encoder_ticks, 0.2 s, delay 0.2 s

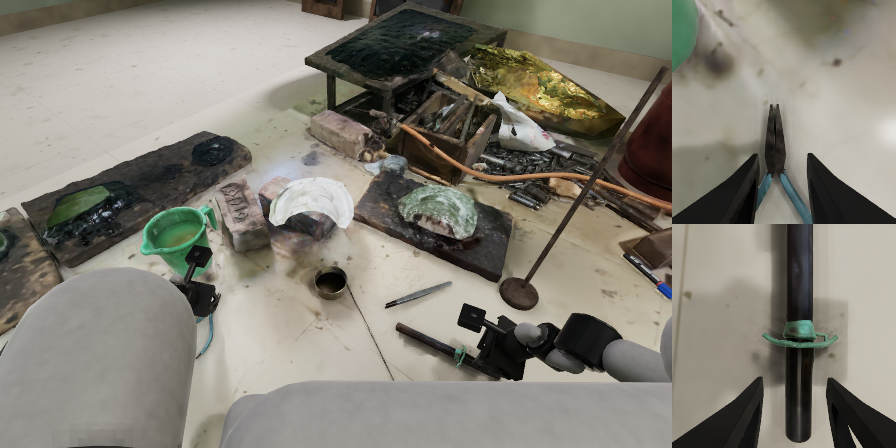R joints 18 69 -18 -125 3 37 -33, 342 -235 58, 16 30 -94, 87 -49 0, 40. L joints 13 39 6 -100 14 45 -24, 474 365 58, 49 -12 -86, -23 -97 0, 29. Torso joints 23. Base. Camera 62 61 741, 69 1 -72, 1 -100 0
2251,2834,1839,621,2087,2468,1673,40,2191,2487,2115,914,2206,2564,1775,29,23,0,0,2048

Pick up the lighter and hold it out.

2252,2822,1840,643,2074,2458,1672,41,2191,2487,2115,914,2206,2564,1775,30,23,0,0,2048
